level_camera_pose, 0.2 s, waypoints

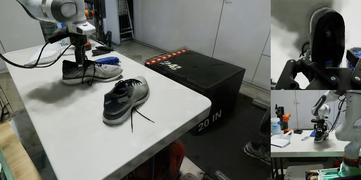R -261 382 803, -3 100 -2, -13 1 99, 89. Camera 449, -1 54 84, 100 3 0
R435596451497600498487501599089

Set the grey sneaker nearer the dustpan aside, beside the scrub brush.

R435598450500600500486500599089
